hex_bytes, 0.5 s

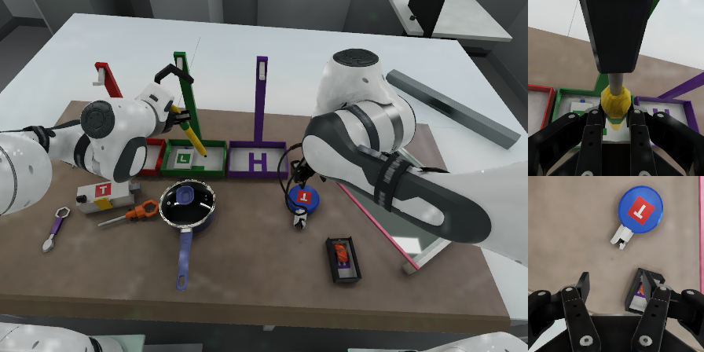R 156 580 392, 0 100 0, 93 1 36, 60. L -221 606 623, 20 67 72, 96 -29 0, 25. Camera 851, 4 82 57, 100 -5 0

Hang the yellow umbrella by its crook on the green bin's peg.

7FF8068008008008005059107ED9788077FD803FFB
